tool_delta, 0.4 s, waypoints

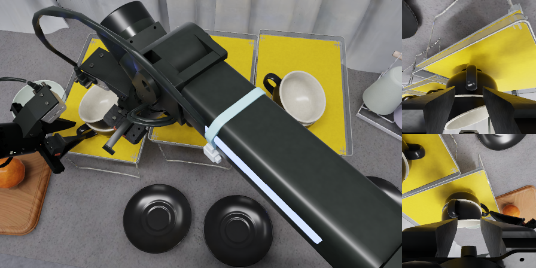R -119 462 258, -41 88 25, -53 -1 -84, 34. L -257 558 275, 57 68 46, -64 2 76, 37. Camera 752, -2 90 43, 100 2 0

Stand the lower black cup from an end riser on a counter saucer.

R500500500500500500501 L498503518499500501463
